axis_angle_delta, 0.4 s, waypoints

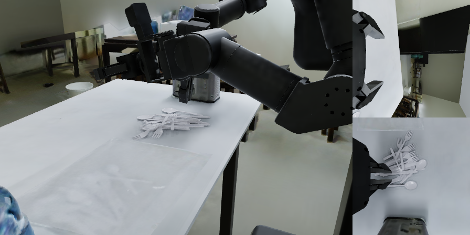R 345 -23 77, 11 0 -99, 3 -100 0, 19. L 454 213 201, 94 -17 -30, -17 -99 1, 107. Camera -50 860 392, 40 -84 -37, -90 -44 0

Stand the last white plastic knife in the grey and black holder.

right position: 5.9 2.0 -2.2; rotation: 0.09 -0.93 0.34 13.8; gripper: 1.9
